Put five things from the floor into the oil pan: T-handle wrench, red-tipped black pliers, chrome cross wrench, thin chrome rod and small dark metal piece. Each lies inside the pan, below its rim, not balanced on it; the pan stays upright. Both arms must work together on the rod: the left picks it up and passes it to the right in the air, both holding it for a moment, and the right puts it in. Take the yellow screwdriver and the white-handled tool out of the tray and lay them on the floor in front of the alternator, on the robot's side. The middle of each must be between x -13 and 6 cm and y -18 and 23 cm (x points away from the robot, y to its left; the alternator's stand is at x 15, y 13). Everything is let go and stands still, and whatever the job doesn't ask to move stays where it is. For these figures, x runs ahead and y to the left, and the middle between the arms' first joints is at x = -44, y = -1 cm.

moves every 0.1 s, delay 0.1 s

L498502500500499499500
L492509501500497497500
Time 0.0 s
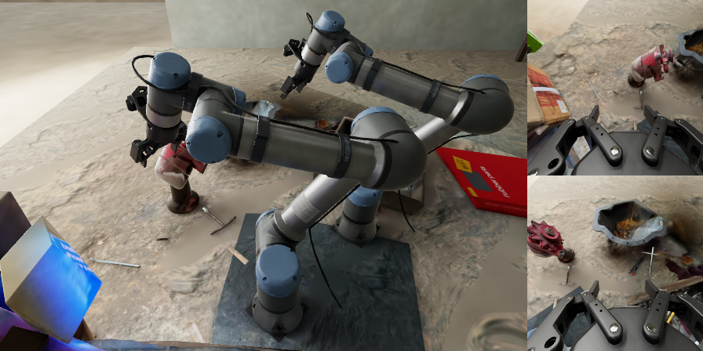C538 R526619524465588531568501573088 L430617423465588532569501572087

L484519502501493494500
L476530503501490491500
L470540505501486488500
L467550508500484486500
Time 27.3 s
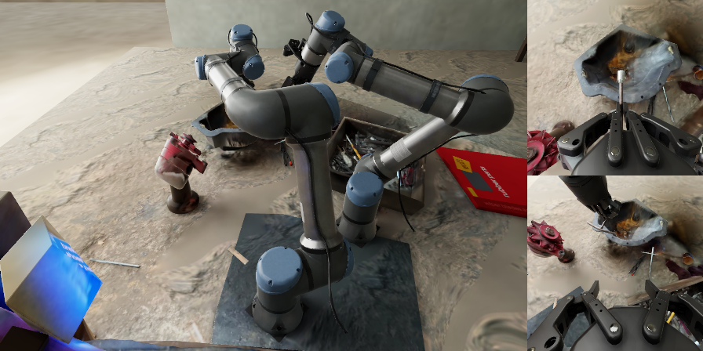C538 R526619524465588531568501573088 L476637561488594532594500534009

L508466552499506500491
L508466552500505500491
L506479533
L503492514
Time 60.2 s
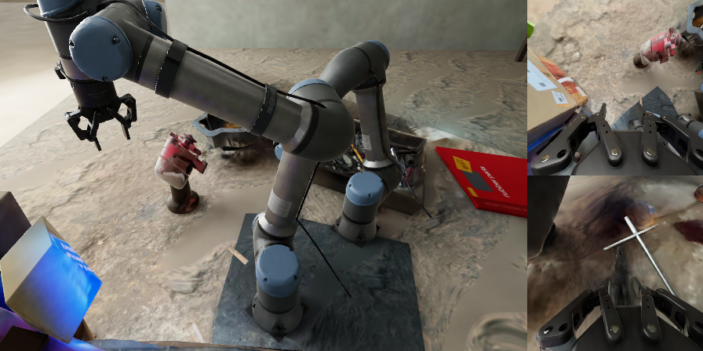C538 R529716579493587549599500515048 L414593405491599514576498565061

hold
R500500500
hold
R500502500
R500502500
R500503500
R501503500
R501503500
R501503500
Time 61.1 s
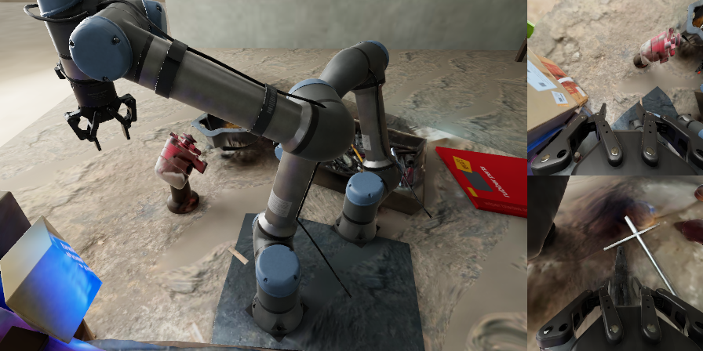C538 R529716580492587549599500515048 L414593405491599514576498565061

R500503499
R500503499
R500503499
R500503500
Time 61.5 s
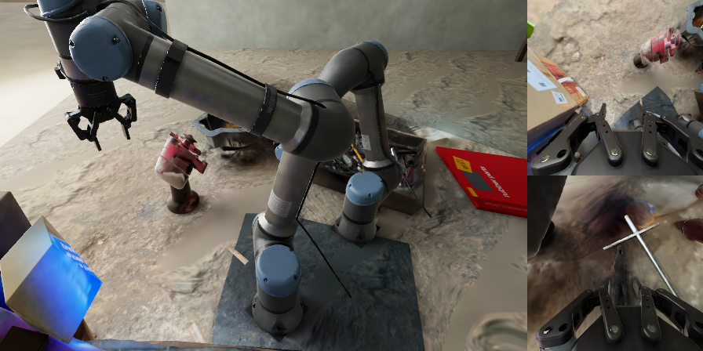C538 R529717580492587549599500515048 L414593405491599514576498565061

R500503500
R500502500
R500502500
R500502500
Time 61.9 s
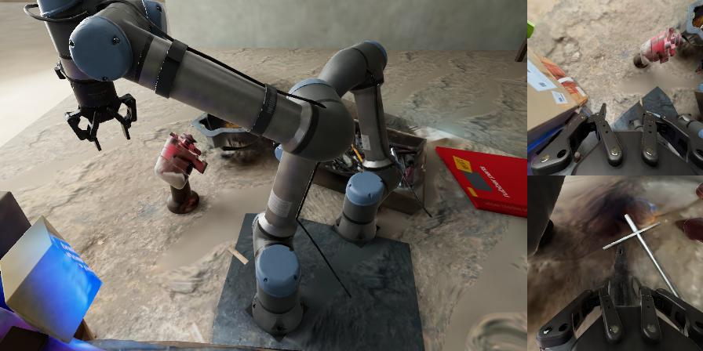C538 R529717580492587549599500515048 L414593405491599514576498565061

R500502500
R500502500
R500502500
R500500500
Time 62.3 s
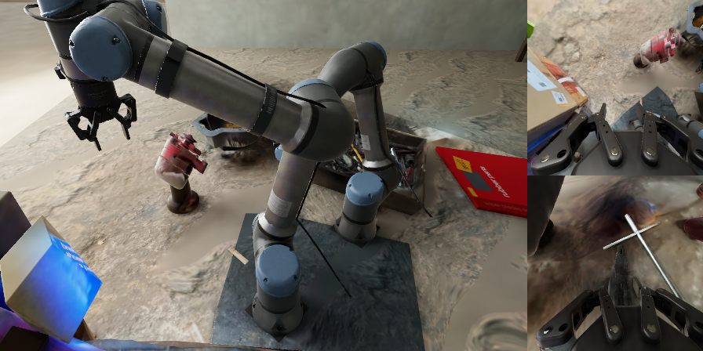C538 R529718580492587549599500515048 L414593405491599514576498565061

hold
R500499500
R500498500
R499497500
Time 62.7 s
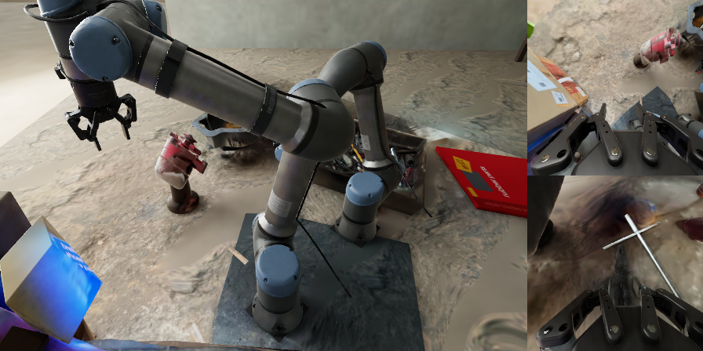C538 R529718580493587549599500515048 L414593405491599514576498565061

R499497501
R499498501
hold
R500499500
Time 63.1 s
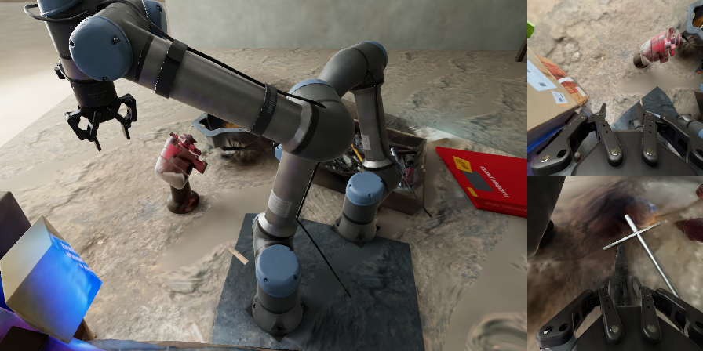C538 R529717580493587549599500515048 L414593405491599514576498565061

R501498499
R501499499
R501499499
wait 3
R500500500500501500465
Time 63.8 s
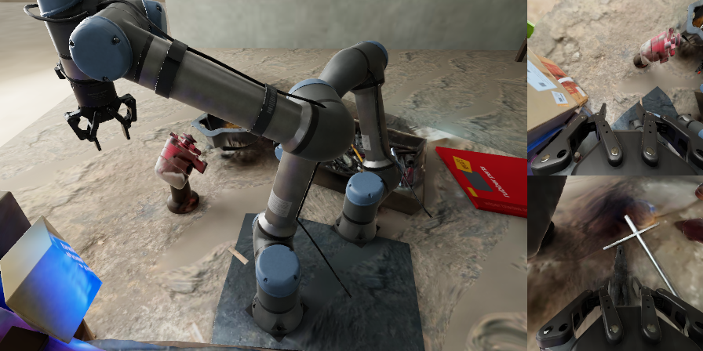C538 R529717580492587549599500515048 L414593405491599514576498565061

R500500500500501500465
R500500500501501500467
R499500500501499500482
R499500500500500500491
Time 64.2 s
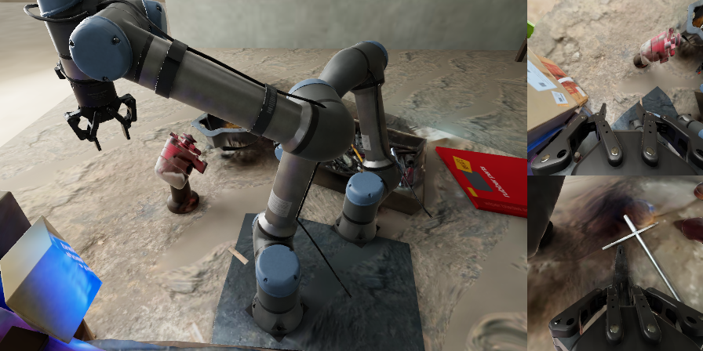C538 R529717579493587549599500514023 L414593405491599514576498565061

R499500500500500500491
R500500500500500500491
hold
R504487498
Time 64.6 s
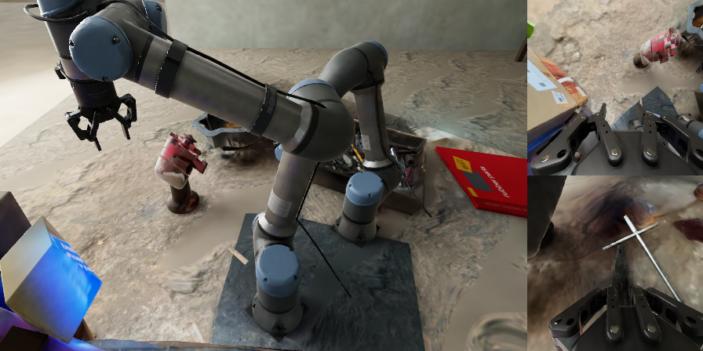C538 R529717579493587549599500514023 L414593405491599514576498565061

R508474495
R510454494500501500490
R509445494500502500490
R505436498502506500490
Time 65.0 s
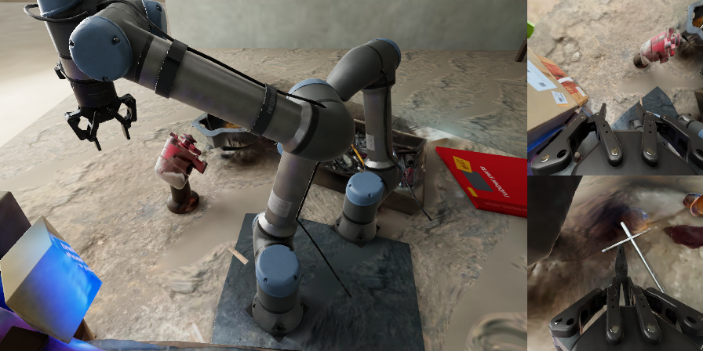C538 R532704577493587549599500514023 L414593405491599514576498565061

R500434502503509500490
R491433508504510500490
R487434512504510500490
R480437516505509501490
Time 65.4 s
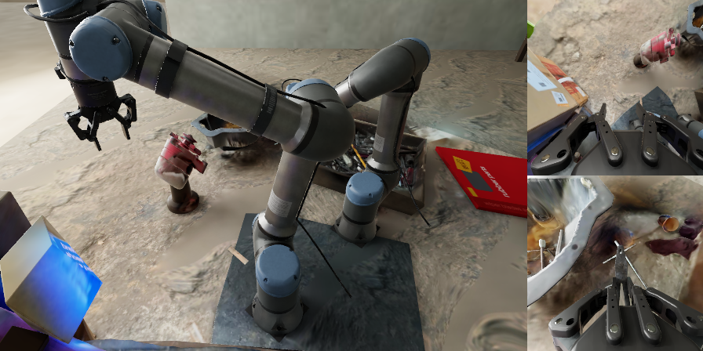C538 R531684578499585552600499504023 L414593405491599514576498565061

R476440519505510501490
R470444523504507501490
R467446525503505500490
R464451527
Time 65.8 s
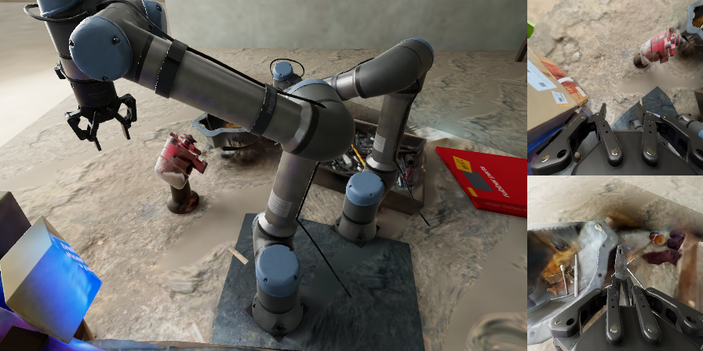C538 R523662585504583556600500493023 L414593405491599514576498565061

R462453528
R460457530
R458459531
R472474521
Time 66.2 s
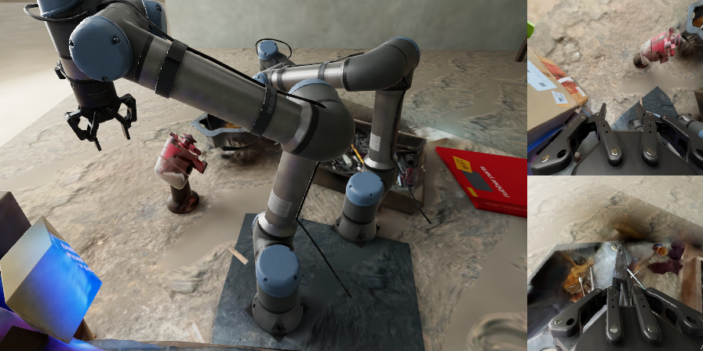C538 R508644597505582557600500492023 L414593405491599514576498565061

R487489509
R500500500
hold
hold
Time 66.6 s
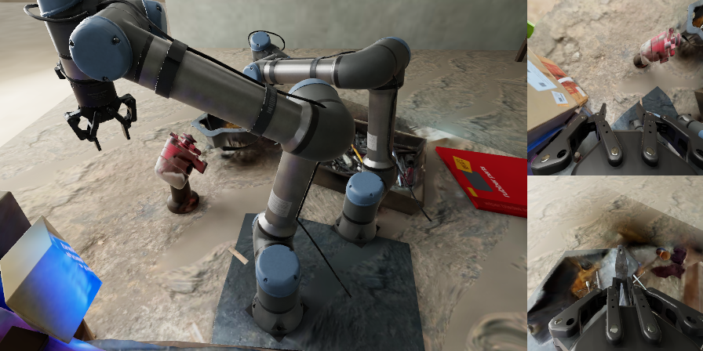C538 R504641599505582557600499492023 L414593405491599514576498565061

hold
R491509503
R468534510
R439570516
R420599516
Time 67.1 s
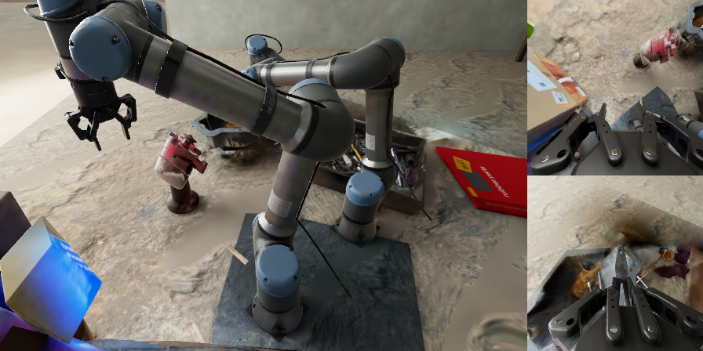C538 R498648601505582557600500492023 L414593405491599514576498565061

R419612510
R432604504
R455575500
R480536499
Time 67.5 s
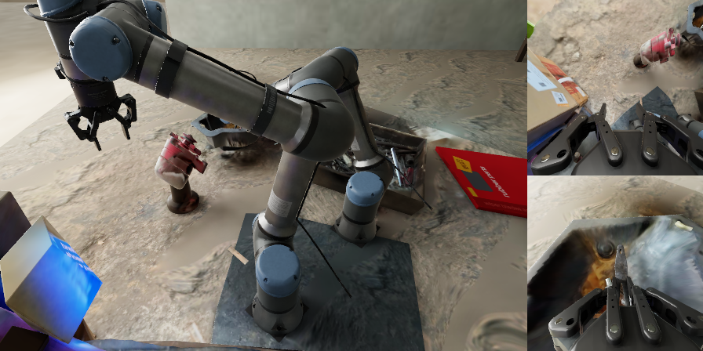C538 R470688605505582557600499492023 L414593405491599514576498565061

R495510500
R499500500
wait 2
R499506500
R499512499
R499517498
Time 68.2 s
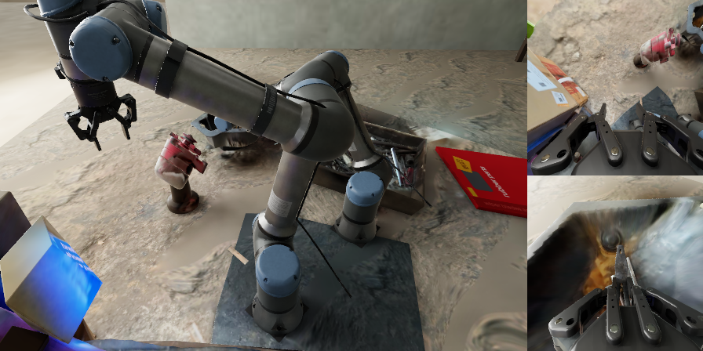C538 R469691605505582557600500492023 L414593405491599514576498565061

R500514498
R501509500
R501506502
R501505501500499500518
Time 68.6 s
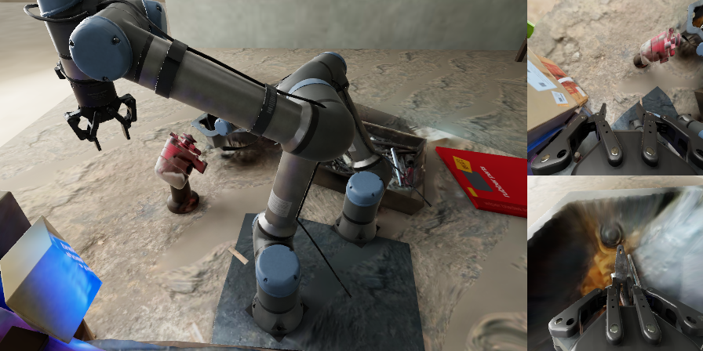C538 R469695604505582557600500492023 L414593405491599514576498565061

R501503501500500500518
R500501500500500500518
R501501500500500500508
R507490502
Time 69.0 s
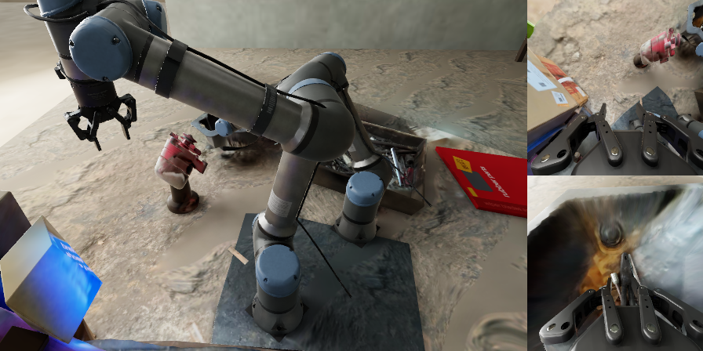C538 R469696605505582557600500492041 L414593405491599514576498565061

R513481503
R525469503499500500500
R532467502498499499500
R540464501497497498500
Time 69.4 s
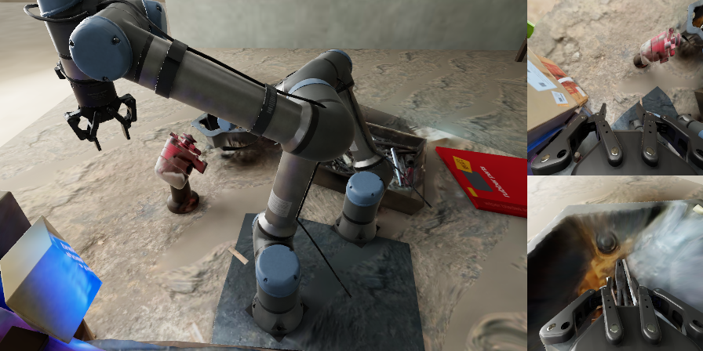C538 R476687606504582557600500493041 L414593405491599514576498565061

R542464500496495497500
R545464498495494497500
R546464498495494498500
R547464497495494498500
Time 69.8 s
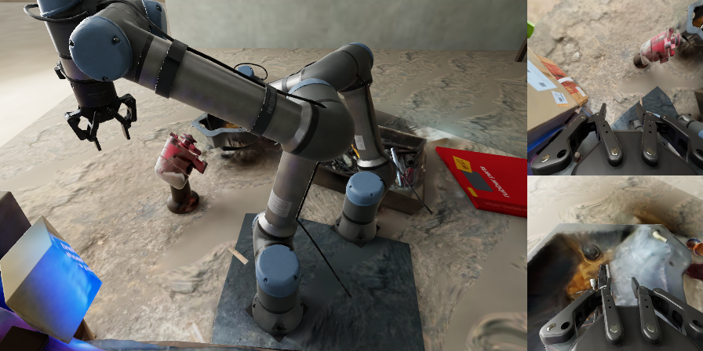C538 R491673605503585553600496500041 L414593405491599514576498565061

R547465497495494498500
R548466497495494498500
R549467497495494498500
R549466496496493498500
